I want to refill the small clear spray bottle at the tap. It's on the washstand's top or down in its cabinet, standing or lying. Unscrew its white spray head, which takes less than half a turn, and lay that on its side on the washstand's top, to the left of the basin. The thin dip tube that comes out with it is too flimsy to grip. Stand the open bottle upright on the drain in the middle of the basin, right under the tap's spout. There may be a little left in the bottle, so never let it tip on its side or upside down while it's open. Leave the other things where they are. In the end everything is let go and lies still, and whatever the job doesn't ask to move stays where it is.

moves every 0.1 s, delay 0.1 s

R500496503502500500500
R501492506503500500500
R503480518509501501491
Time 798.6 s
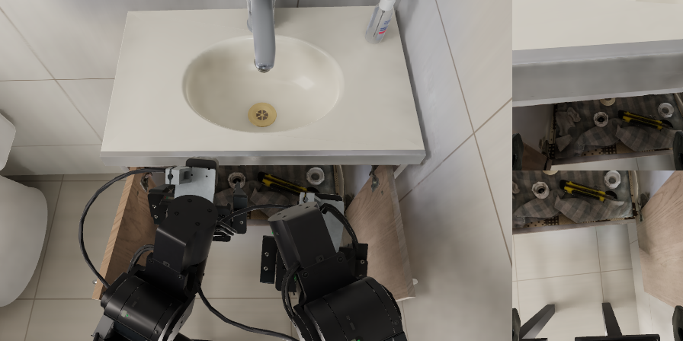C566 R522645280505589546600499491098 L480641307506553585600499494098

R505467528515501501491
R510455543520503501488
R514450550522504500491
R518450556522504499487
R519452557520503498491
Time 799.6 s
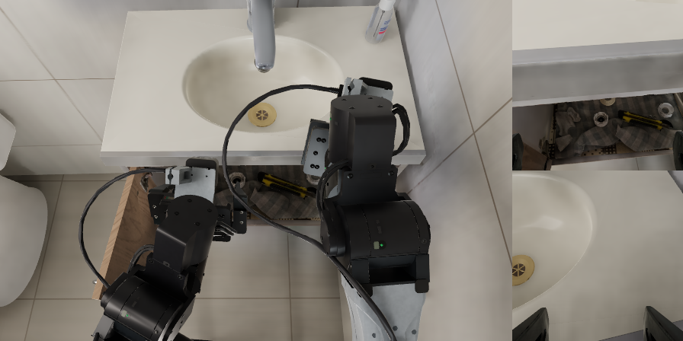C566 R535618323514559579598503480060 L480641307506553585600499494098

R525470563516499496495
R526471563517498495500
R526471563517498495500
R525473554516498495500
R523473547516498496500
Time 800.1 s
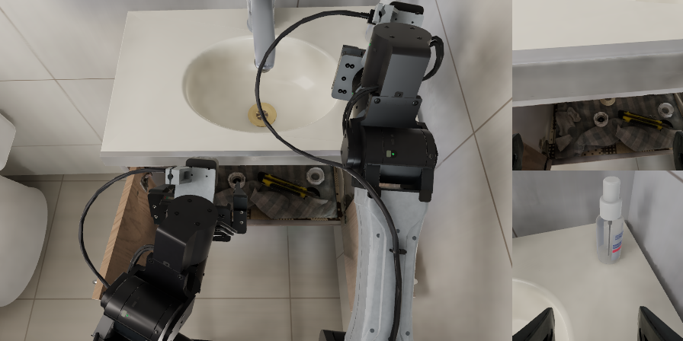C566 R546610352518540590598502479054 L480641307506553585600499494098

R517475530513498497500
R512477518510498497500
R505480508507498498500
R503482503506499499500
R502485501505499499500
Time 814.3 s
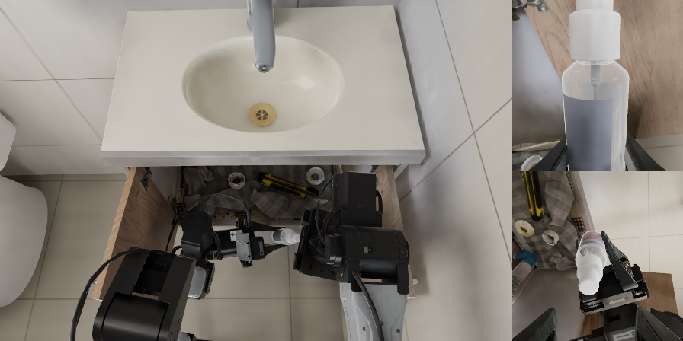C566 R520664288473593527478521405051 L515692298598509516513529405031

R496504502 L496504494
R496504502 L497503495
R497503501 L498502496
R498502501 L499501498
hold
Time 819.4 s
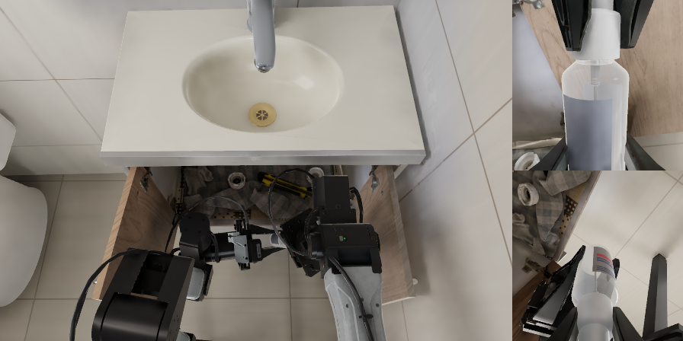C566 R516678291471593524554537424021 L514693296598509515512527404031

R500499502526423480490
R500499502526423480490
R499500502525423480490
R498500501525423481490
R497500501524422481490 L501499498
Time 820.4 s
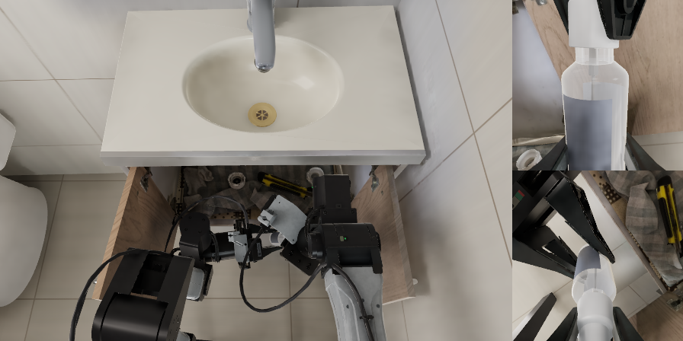C566 R518677293473593524549491587021 L514693297598510517514526404031

R498493497510465494490 L500500498
R497494498505482499490
R496497499503491502490
R496500499501495503490
R496501498500497504490
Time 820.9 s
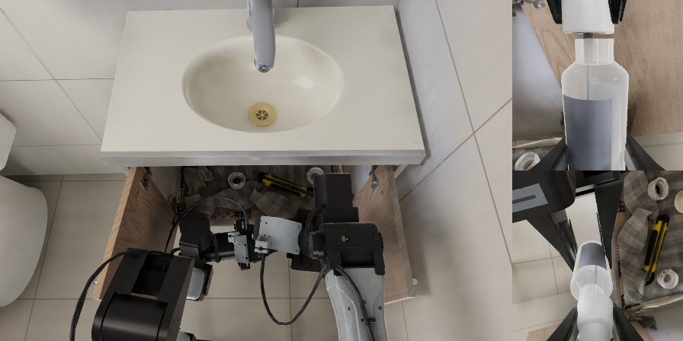C566 R519675293474593524511478597021 L514693296598509515512527404031

R496501498500498504490
R495501498500499504490
R494501498499499504490
R494502498499499504490
R495502498499500503490
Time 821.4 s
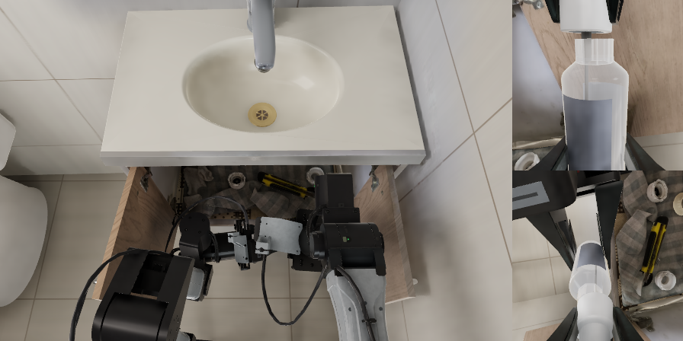C566 R519675293473593525509477597021 L514693296598509515512527404031

R497502498
R498503498
R499503498
R500504498
R500504499
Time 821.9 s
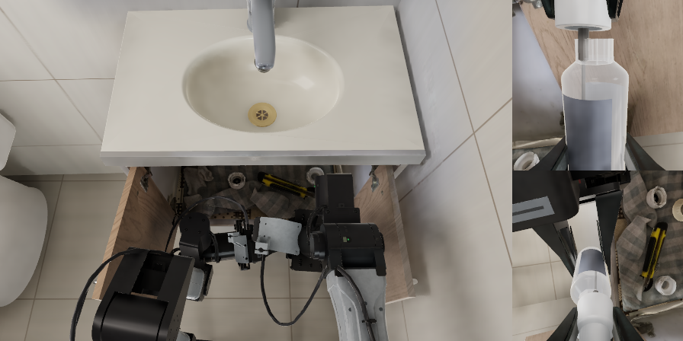C566 R518674293471592525509477597021 L514693296598509515512526404031

R500503499
R500502500
hold
hold
hold
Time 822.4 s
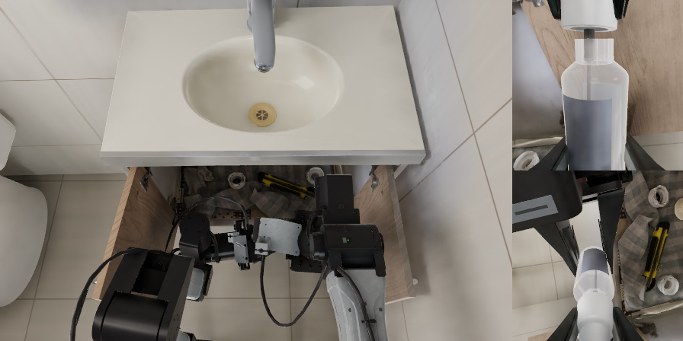C566 R518675292471592524510478597021 L514693296598510515512526404031

R501498501501499500490 L501500500
R502495501 L501501500
R503487501502499500490 L500504501
R506479500503498500490 L500507501
R509468499504498500490 L500510502
R510461500506497500490 L499510503
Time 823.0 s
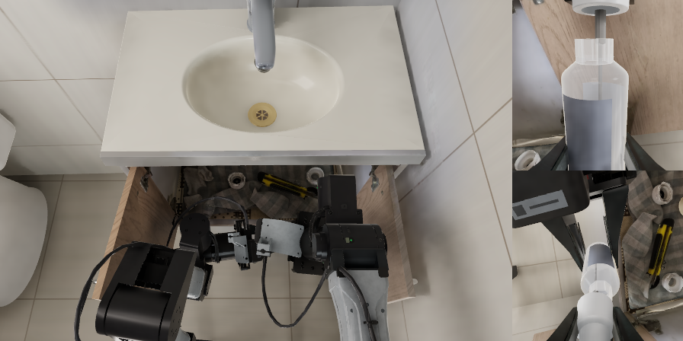C566 R519673291471593522511480597021 L514695297598509516513527405031

R510462500506497500490 L499509503
R509466498504497500490 L499507504
R504467499506500501490 L499504504
R499465502509503501490 L499502504502501500490
R489453504515507504490 L499499504503501499490
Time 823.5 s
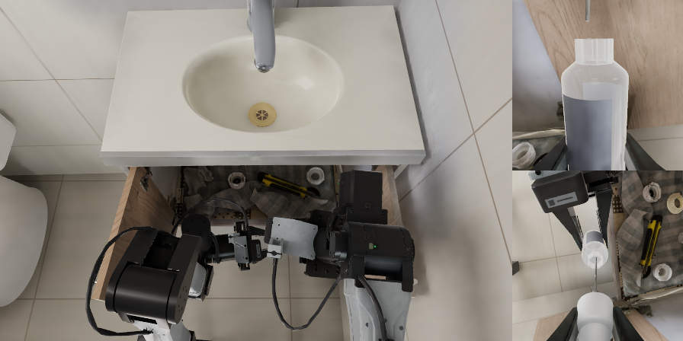C566 R522662289471592525512477597021 L514698297598510516513525404031

R480441504520511507490 L500498504503501499490
R470430504524513511490 L500498503
R466426505526515515490 L500498503
R467427507523517519490 L500497503
R470430508519519522490 L500498502
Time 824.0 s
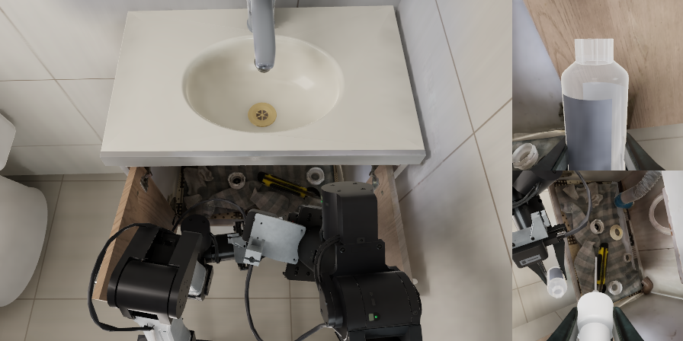C566 R511640291464576554524452584021 L513698297598509516513527404031

R471435516515522525490
R471439523513523527490
R469447533510526529490
R466454541507528530490
R461470549502530530490
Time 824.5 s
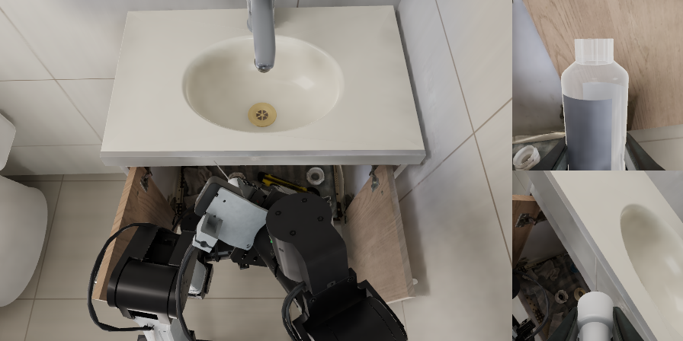C566 R492616299453545576555448565021 L513698298598509515512527405031

R459479553501531530490
R459488551501533531490
R459494549501533531490
R461501541501531531490
R463507535501529529490
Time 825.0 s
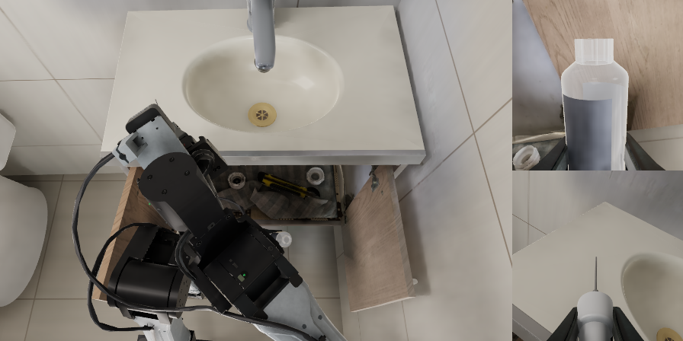C566 R467615320463529588586474545021 L513698298598509515512527405031

R473510525501523523490
R483511519501518518490
R496508513502513512490
R502510509502510507490
R503513506501507502490
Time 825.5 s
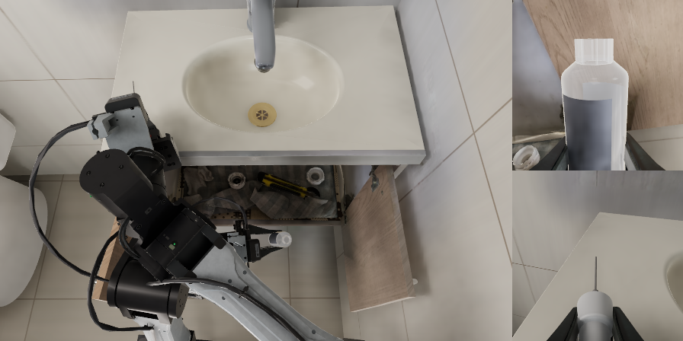C566 R455621329474520595596498526021 L513698298598509515512527405031

R503511504501505501490
R502507503501504500490
R503504502501504499490
R503501502501504499490
R503501502500504499490
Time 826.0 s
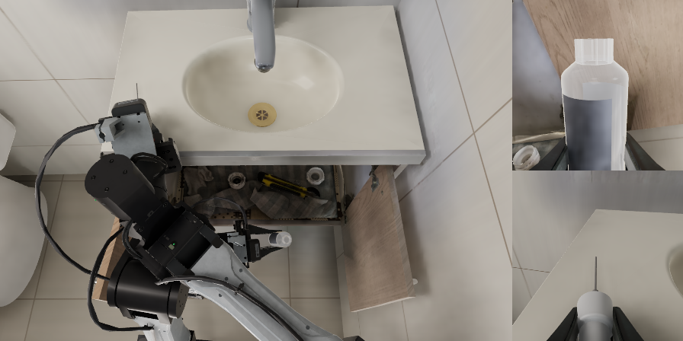C566 R454624330476518595597501524021 L513698298598509515512527405031

R503501502500504499490
R503501502500504499490
R502501501500503499490
hold
hold
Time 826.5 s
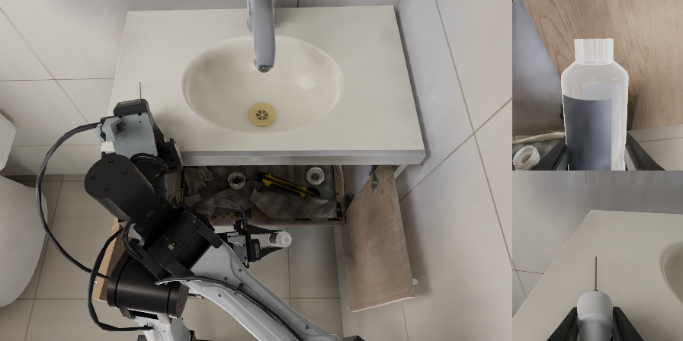C566 R456624330479518596598500522021 L513698298598509515512527405031

hold
hold
R498500501
R498500501500499500514
R498500501500499500509
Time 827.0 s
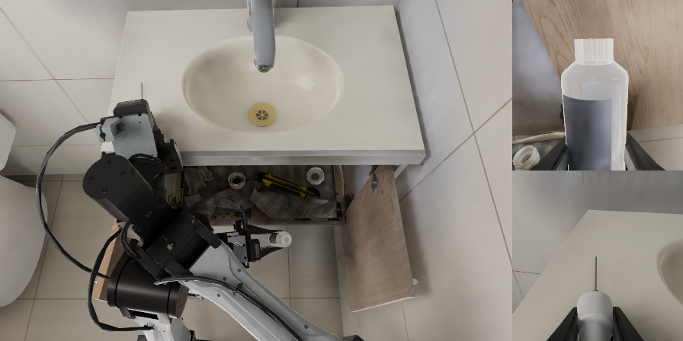C566 R456624330480518596598500520023 L513698298598509515512527405031

R499501500500499500505
R499500501
R499500501
hold
hold
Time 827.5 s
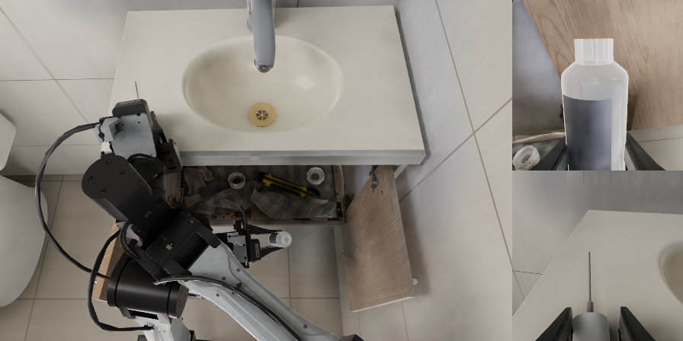C566 R456624330480518596598500520030 L513698298598509515512527405031

hold
hold
R501495497500500501505
R503489494501500501505
R506480487501500502507 L500499501
R508470479502501503505
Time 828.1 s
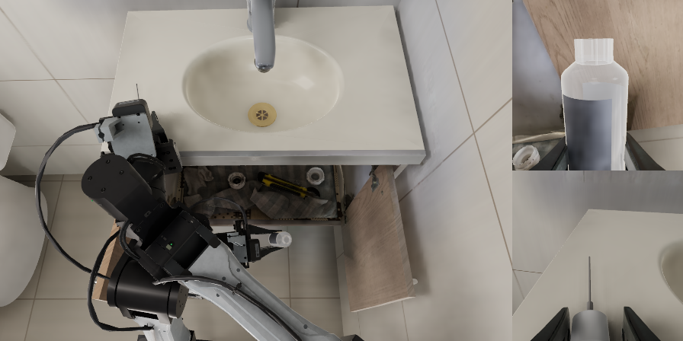C566 R456624330480519596598499521036 L513698298598509515512527405031

R514461471502499503506 L500488503501500499490
R522451466503498505500 L501478505501500498490
R541443467502497505500 L500453507502499495490
R553441468501495505500 L499435508502499493490
R564448469498493504500 L496423506499497491490
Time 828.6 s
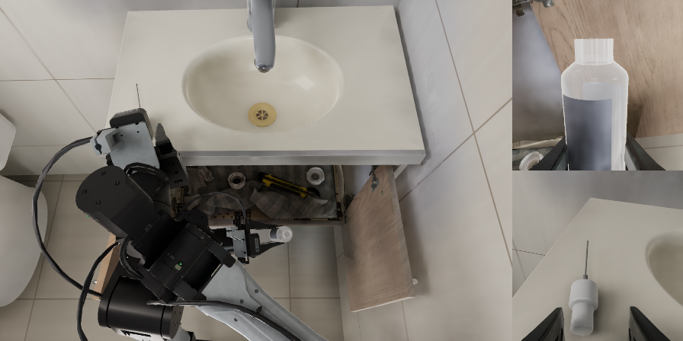C566 R461620321477527594597494525042 L514690300598506516514527405032

R571456472496492502500 L495419504496497490490
R571464469495492501505 L494417500493496489490
R566469464495490500505 L494416499491494489490
R560477456493490499500 L495415498489493487490
R556482451493490499500 L495413500489491485490
